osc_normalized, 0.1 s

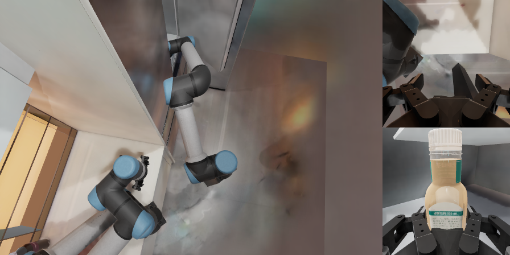R 724 -129 891, -16 98 -16, 99 16 0, 54. L 172 104 1100, 0 0 -100, 68 -73 0, 85. Camera -15 -25 2083, 24 -17 -96, -58 -81 0

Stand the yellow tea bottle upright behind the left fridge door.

[-0.002, 0.002, -0.012, 0.000, 0.000, 0.000, 0.66, 0.000, 0.000, 0.000, 0.000, 0.000, 0.000, -1.00]
